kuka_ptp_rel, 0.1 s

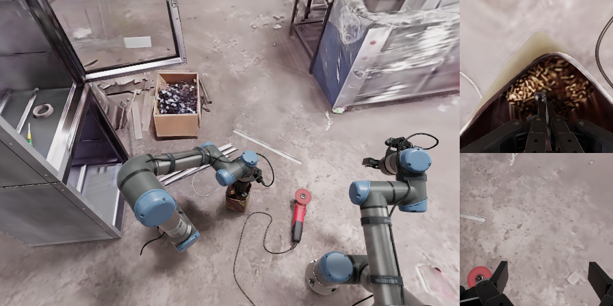R joints -72 -54 -112 -76 81 16, 379 -443 424, 48 -1 -88, -1 -100 1, 88. L joints -122 -83 -129 -67 93 13, 222 108 107, -12 13 -98, -72 -70 0, 4. Camera -365 -62 1357, 54 19 -82, 33 -94 0

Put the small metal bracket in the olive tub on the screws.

L: PTP_REL {A1 -0.01, A2 -0.13, A3 -0.07, A4 0.20, A5 0.00, A6 0.00}
L: GRIP(0.3)
